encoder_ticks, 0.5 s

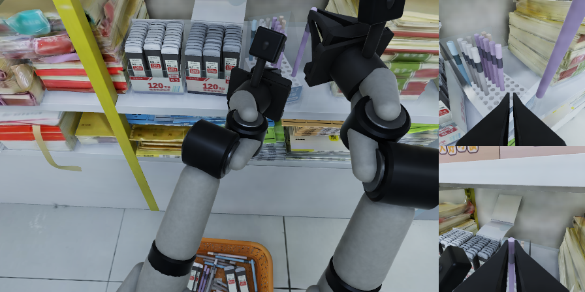R joints -27 -6 12 -126 -1 59 -29, 673 -146 825, 93 37 8, 37 -93 1, 7. L joints -28 -23 -16 -97 -3 56 -5, 701 -111 692, 85 -47 -25, -48 -88 1, 4. Torso joints 146. Base. Camera 275 -25 1078, 56 2 -83, 4 -100 0
1737,1980,2181,617,2033,2719,1719,7,1734,1785,1865,940,2011,2690,1993,4,146,0,0,2048

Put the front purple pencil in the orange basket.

1747,1976,2163,579,2026,2763,1750,2,1721,1788,1870,917,2017,2736,1997,19,146,0,0,2048
